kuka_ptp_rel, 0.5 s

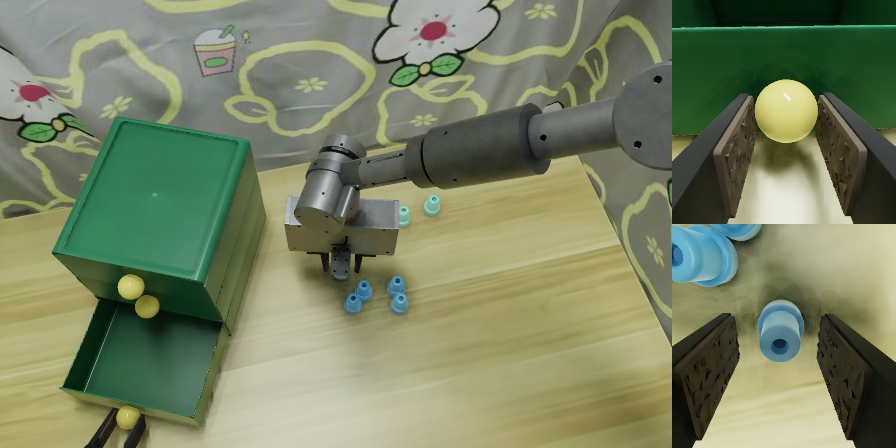R joints 6 107 -34 -44 -46 -49 75, 504 -27 37, 0 -1 -100, 27 96 0, 40. L joints 123 101 -65 -101 3 -2 -3, 330 311 42, 81 -40 -43, -44 -90 1, 31. Camera 132 64 897, 45 -10 -89, -22 -98 0

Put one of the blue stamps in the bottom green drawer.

R: PTP_REL {A1 -0.11, A2 0.09, A3 -0.06, A4 0.09, A5 0.01, A6 0.03, A7 -0.06}
R: GRIP(8.2)
L: GRIP(19.8)
